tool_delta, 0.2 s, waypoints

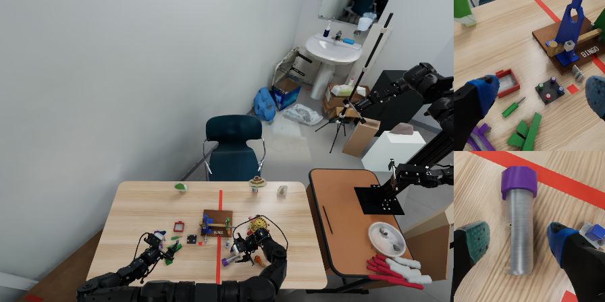R 27 1233 286, -68 66 -32, -42 0 91, 46. L -271 1079 336, 46 44 77, 86 0 -52, 74. Camera 1273, -1 78 62, 100 1 0

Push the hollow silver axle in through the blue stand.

R499498512500500501501 L500500500500500500501
